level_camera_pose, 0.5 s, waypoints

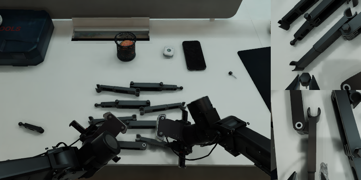R 92 664 211, -58 81 10, 18 0 98, 23. L -117 633 239, 4 67 74, 71 50 -49, 12. Camera 724, -1 85 52, 100 1 0
R523666303442581510518500598023 L471658310504567574571550451012

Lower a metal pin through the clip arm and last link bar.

R523666303441580510518500598025 L499660291545538581587500451000
